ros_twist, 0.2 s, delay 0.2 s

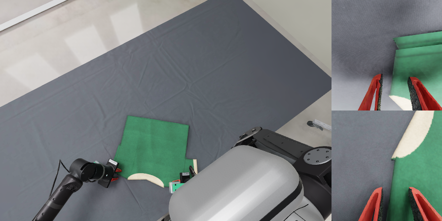R 163 56 15, 35 55 -76, 85 -53 1, 28. L 350 235 18, -22 -23 -95, 52 -85 9, 27. Camera 218 67 926, 27 -19 -94, -58 -82 0

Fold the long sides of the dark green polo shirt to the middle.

right_twist: {linear: {x: 0.003, y: 0.003, z: 0.005}, angular: {x: 0.05, y: -0.05, z: 0.01}}
right_gripper: {position: 0.027}
left_twist: {linear: {x: 0.004, y: -0.004, z: 0.005}, angular: {x: -0.04, y: 0.01, z: 0.00}}
left_gripper: {position: 0.027}
